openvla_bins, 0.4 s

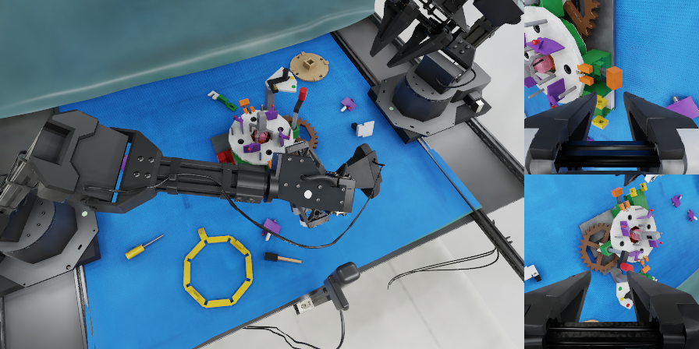R 215 -206 504, -52 63 58, -85 -30 -44, 36. L 56 12 602, -23 -8 97, 28 95 15, 25. Camera 646, 2 -46 -89

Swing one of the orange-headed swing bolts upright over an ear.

128 128 128 128 128 128 148 127 131 134 129 129 128 97
